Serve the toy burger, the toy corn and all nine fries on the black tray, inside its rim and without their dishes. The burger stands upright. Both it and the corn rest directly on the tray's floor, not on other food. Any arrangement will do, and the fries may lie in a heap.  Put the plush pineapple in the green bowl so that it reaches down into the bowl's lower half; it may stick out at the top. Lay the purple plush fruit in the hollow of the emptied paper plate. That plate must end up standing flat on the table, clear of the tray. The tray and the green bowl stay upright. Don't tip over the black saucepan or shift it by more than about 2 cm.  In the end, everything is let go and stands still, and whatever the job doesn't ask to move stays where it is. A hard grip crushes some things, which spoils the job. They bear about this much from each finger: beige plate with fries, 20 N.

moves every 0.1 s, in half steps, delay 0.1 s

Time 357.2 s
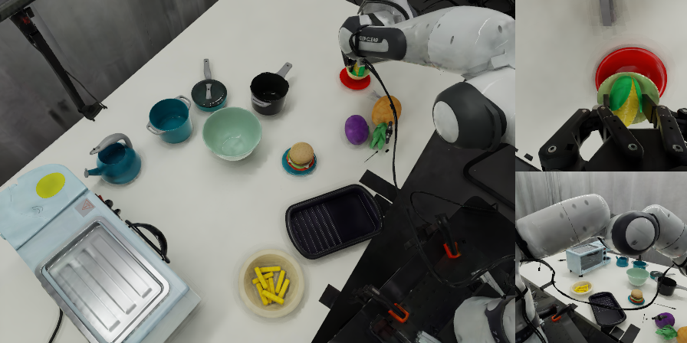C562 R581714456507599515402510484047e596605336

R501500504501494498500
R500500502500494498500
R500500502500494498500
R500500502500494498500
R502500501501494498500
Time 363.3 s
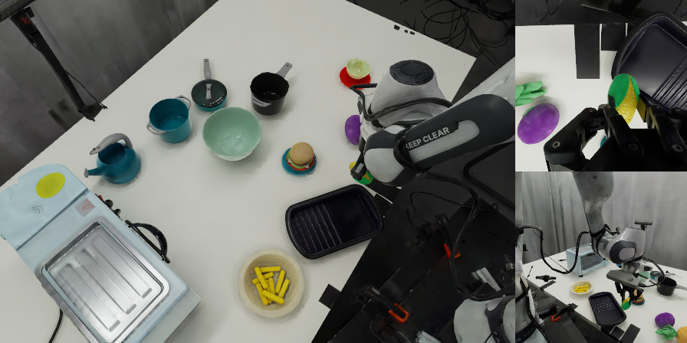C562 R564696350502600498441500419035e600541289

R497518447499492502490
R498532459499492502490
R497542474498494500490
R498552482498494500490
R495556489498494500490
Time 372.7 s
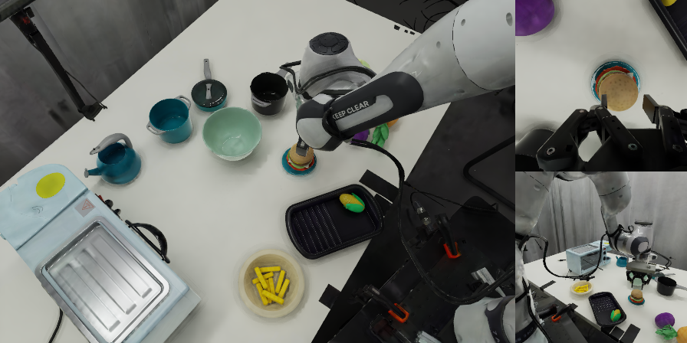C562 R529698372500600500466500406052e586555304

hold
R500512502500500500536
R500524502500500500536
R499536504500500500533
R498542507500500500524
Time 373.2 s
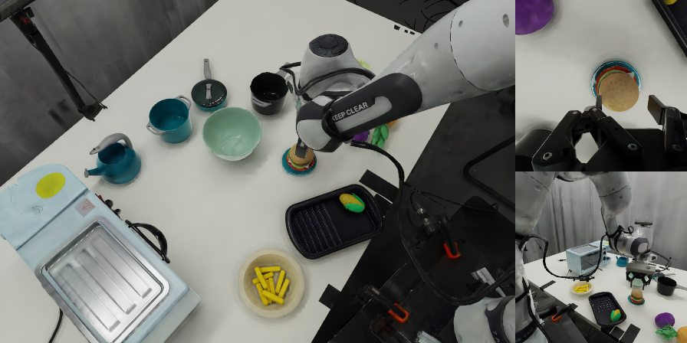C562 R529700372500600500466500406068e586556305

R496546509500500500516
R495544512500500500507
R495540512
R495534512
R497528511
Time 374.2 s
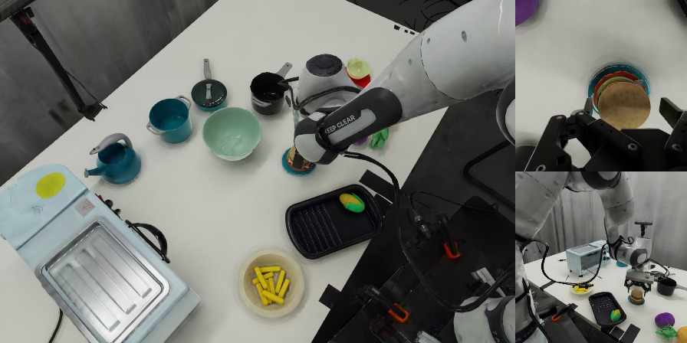C562 R529712372499600500467499406088e582563310

R498510509
R498504509
R498500509
R498500509
R498500507
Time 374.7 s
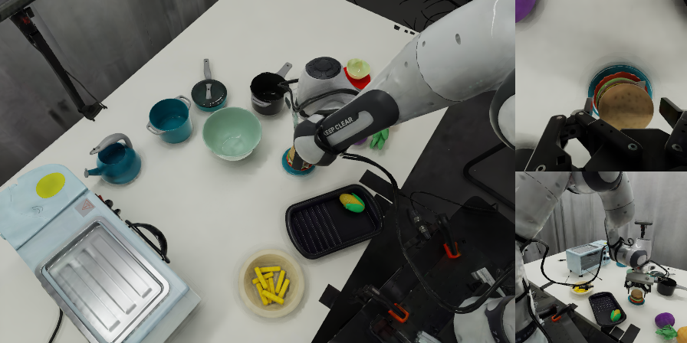C562 R529714373499600500467500406088e582564311

hold
hold
hold
hold
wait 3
R501498498500500498460
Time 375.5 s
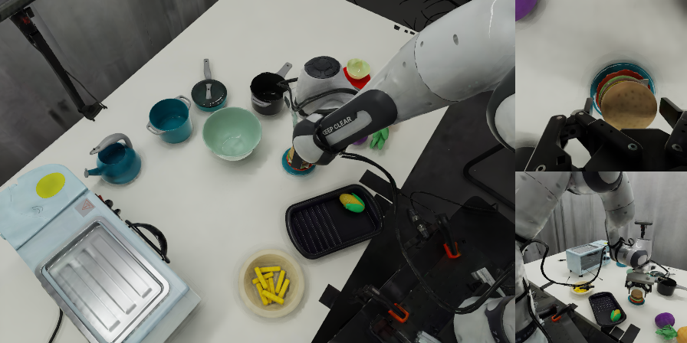C562 R528714374499600500467500406088e581564311

R501498498500500498460
R501498498500500498460
R501498498498500499460
R504498499498502499460
R503500497498502499460
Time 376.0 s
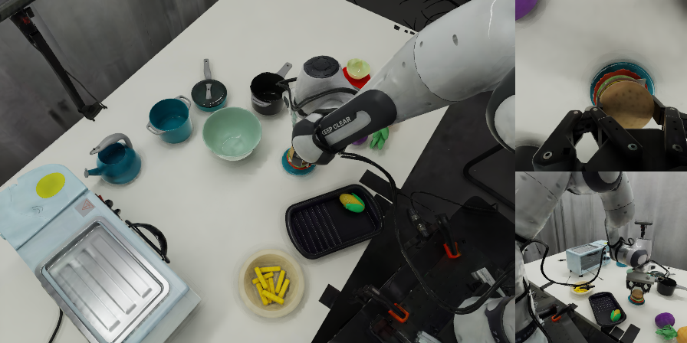C562 R528714374499600500467500406063e581564311

R504500499500502500460
R501500498500502500460
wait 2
R507468488
R511436479500504500490
R524424455500506500490
R538418429498508500490
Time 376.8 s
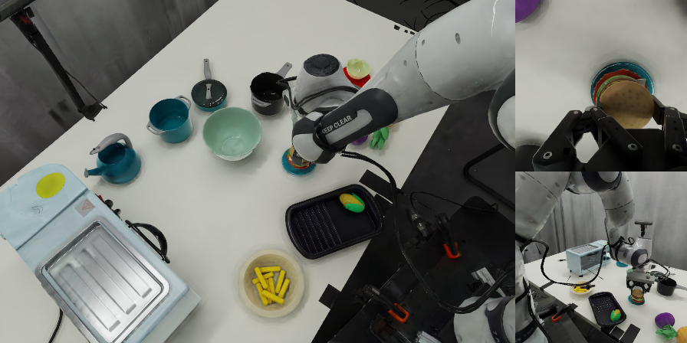C562 R528712374500600501466500406063e582563310

R547424410498510500490
R554436396498510500490
R556446389498510500490
R555452391499510502490
R553458392501510504490
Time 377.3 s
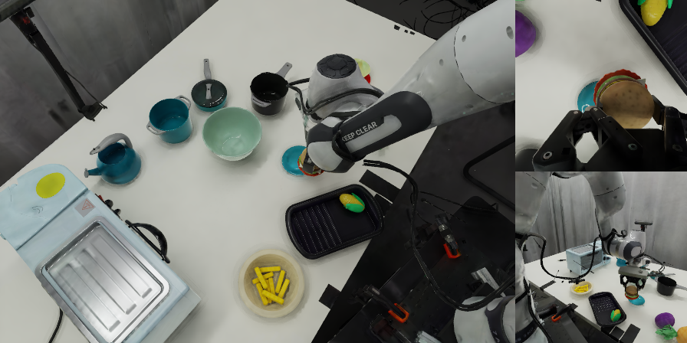C562 R535702361502600500463500407063e587552301

R552462394501512506490
R550464395501512506490
R550468395501512506490
R552470394501512506490
R550474396501512506490
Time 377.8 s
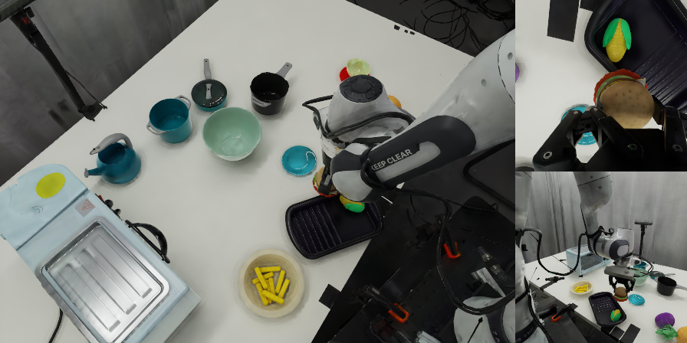C562 R544699345502600499459500409063e592544291

R549488399503512505490
R549502401503512505490
R547512408503512505490
R536528429503510505490
R523538453503508505490
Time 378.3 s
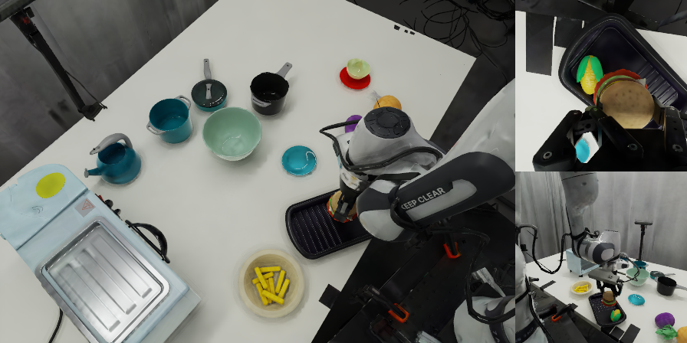C562 R552701329502600499454500411063e595540285

R514540474503506505490
R509538485501504504490
R507538494
R503534497
R500530500
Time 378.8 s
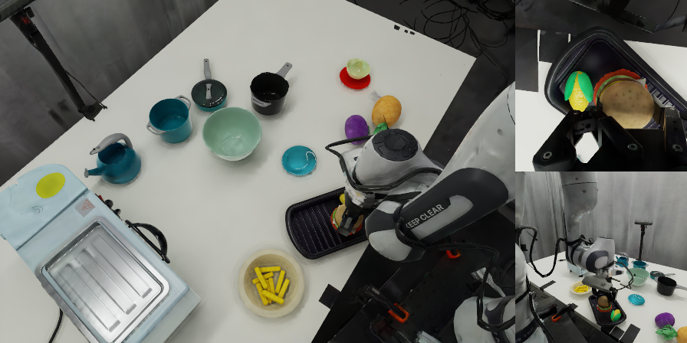C562 R555707324501600499452499412063e593542287

R499528502
R497524503
R497524503
R497524503
R497518503
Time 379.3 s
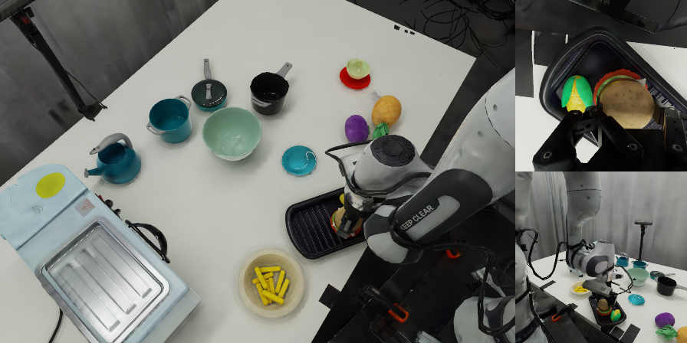C562 R555712324501600499452499413063e589545291

R497512503
R497506503
R497504503
hold
hold
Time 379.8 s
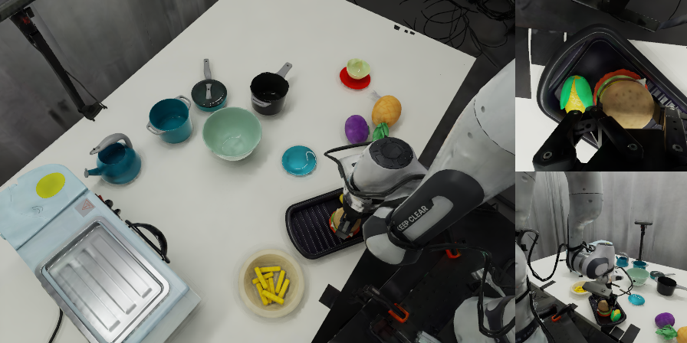C562 R555713324500600499451499413063e588547293

hold
hold
hold
hold
hold
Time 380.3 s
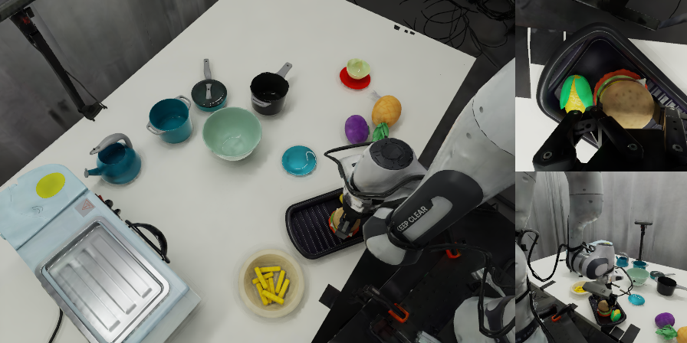C562 R554714324500600500451500413063e588547293

R501498498500500500526
R501498498500500500526
R501498498500500500526
R501498498500500500518
R501498498500500500509
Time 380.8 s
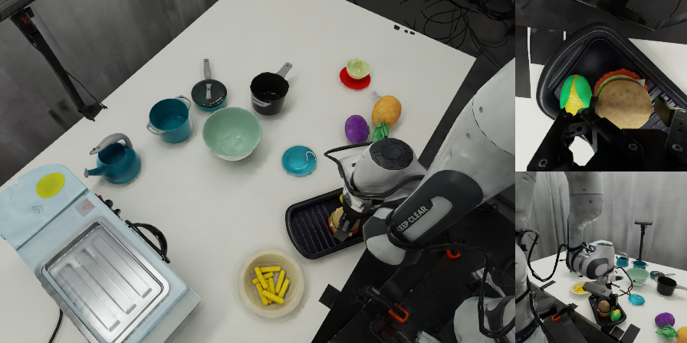C562 R554714324499600500451500413083e588547293

hold
hold
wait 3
R501462498500504500500
R500428498
R478410479500520500500
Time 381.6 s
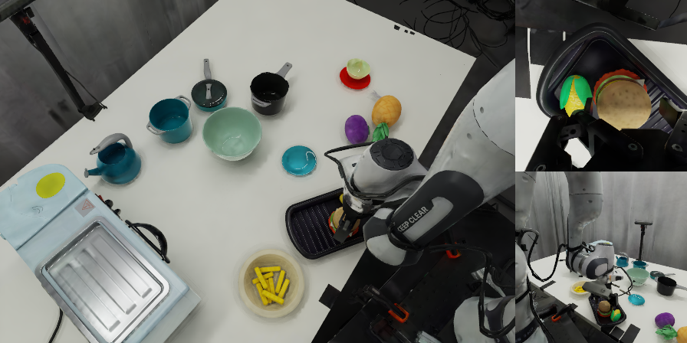C562 R554713324499600500451500413088e588546292

R461402458500534498500
R445420440500542498500
R438440425498544499500
R448460433498536499500
R448474435496536499500
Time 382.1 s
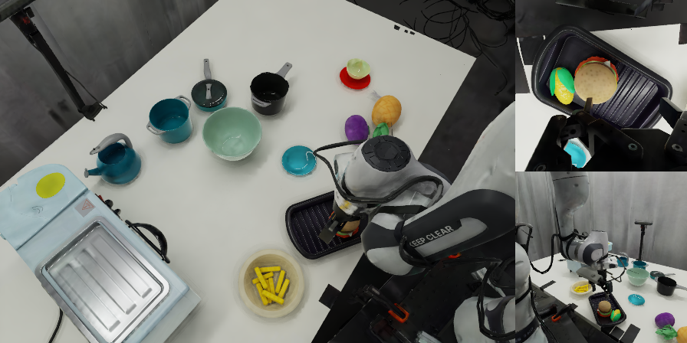C562 R545700317499600502435501424088e594539280

R447480437495540497500
R453484446495536497500
R444486444495536497500
R436486442495538497500
R442488449495534497500
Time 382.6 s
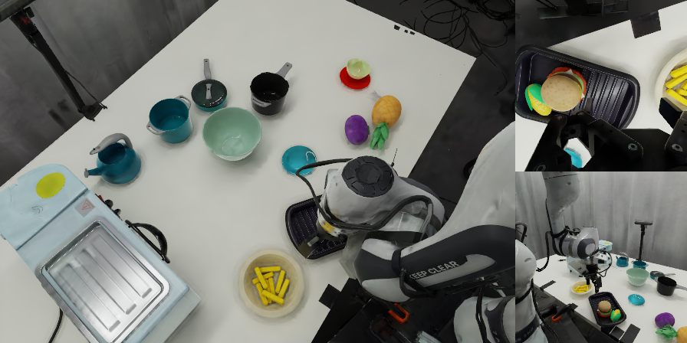C562 R535697307498600502420500441088e593538274

R437492446495536497500
R434496443495538497500
R442500449495534497500
R436510444495534495500
R432518443495538495500
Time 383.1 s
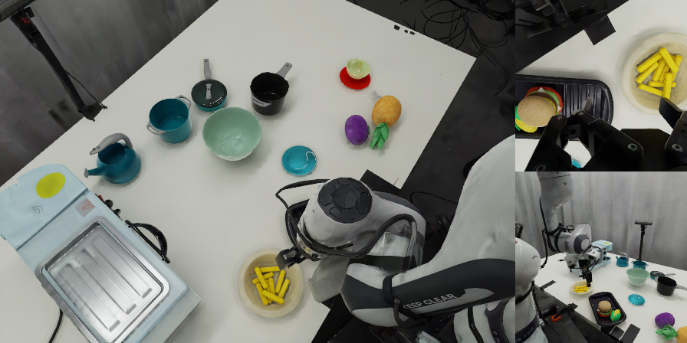C562 R525695297497600502408498460088e590539271

R438520450496532493500
R441534453496532493500
R446542460496532493500
R450548467497530495500
R462542479499522494500
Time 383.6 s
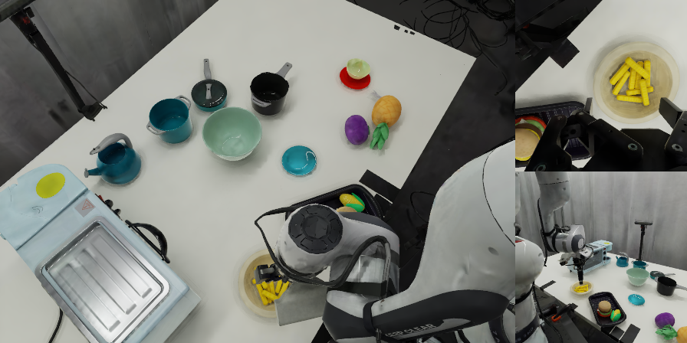C562 R515698286498600501402498480088e584541270

R470544489499516496500
R477542498499512496500
R482542501500510498500
R482538501500508498500
R484534500500506498500
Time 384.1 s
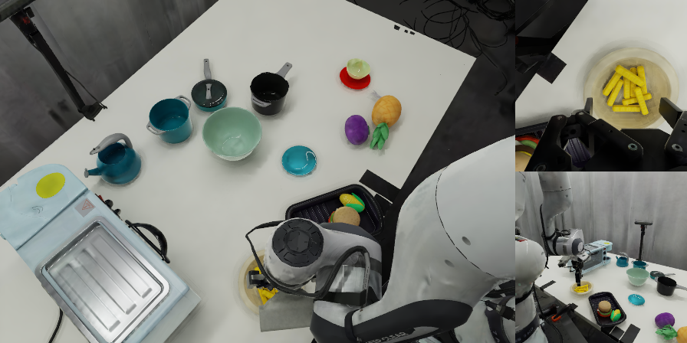C562 R512704284499600501400499490088e576545271

R483532498
R484530500500504498500
R485528500500506498500
R485526500
R487520499
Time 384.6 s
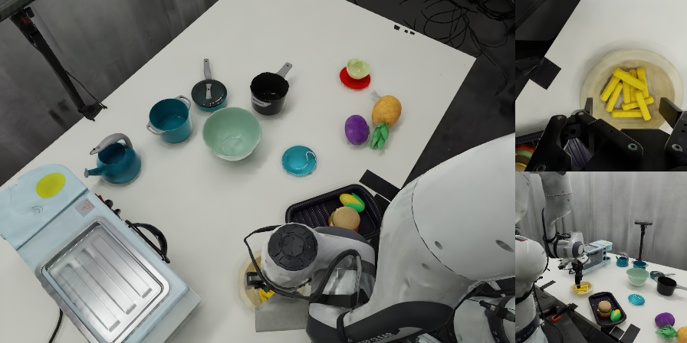C562 R511708283500600501400500494088e572548271

R488514501
R490510501
R490508502
R490508502
R490508502
R490508502
R492508500
R492508500
R494508500
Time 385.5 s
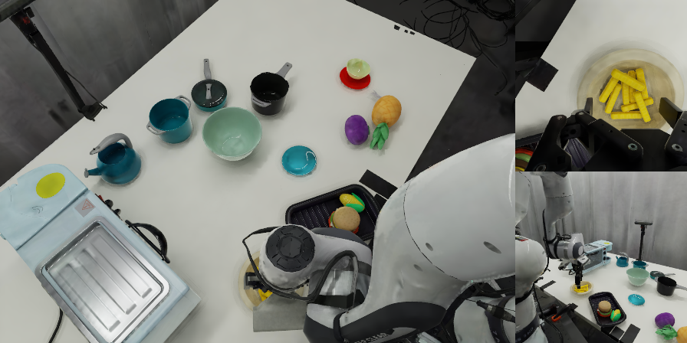C562 R510710283500600501400500495088e571549271

R494508501
R494506501
R496506501
R496504501
R498504500
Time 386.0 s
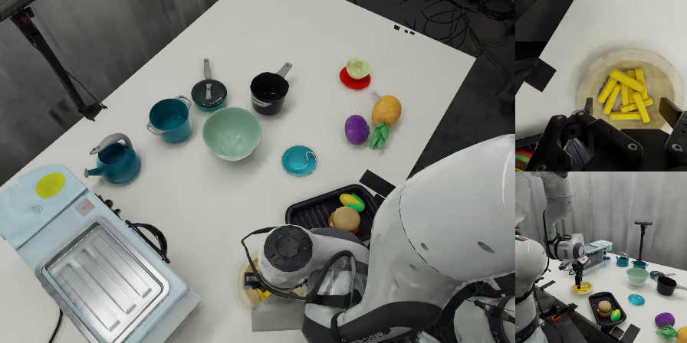C562 R509710283500600501400500495088e570550272

hold
hold
hold
hold
hold
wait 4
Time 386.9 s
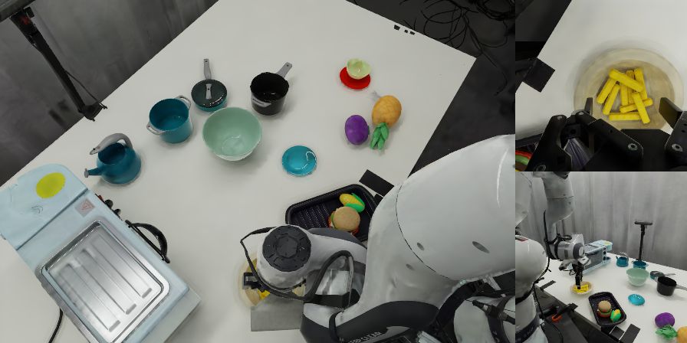C562 R509711283500600500400500495088e569550272

hold
R499514496500500500495
R496526493500500500495
R494536491
R492534492
R491532496
R492528500
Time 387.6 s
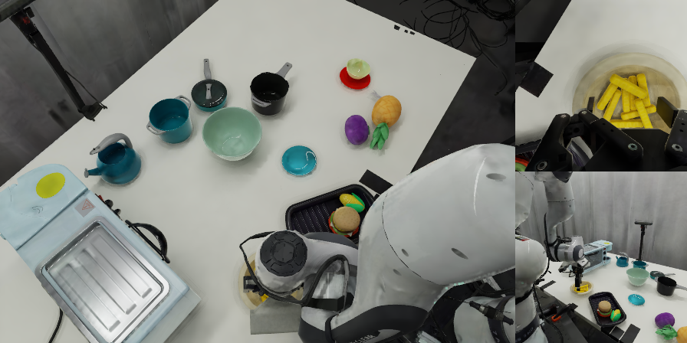C562 R509715282501600500400501494083e567553272

R492524500
R492522502
R494522500
R496522499
R498518499
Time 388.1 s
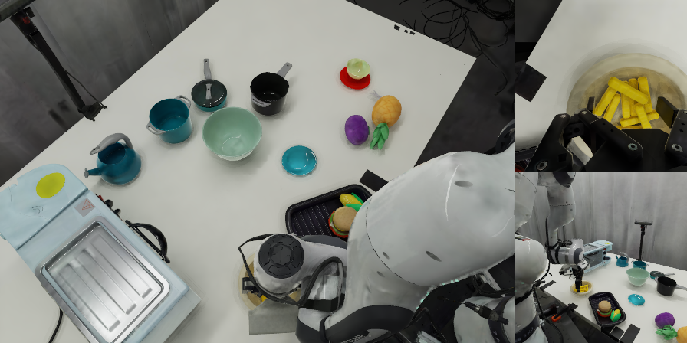C562 R509719282501600500400501494083e563556272

R498512499
R498508499
R496504499
hold
hold
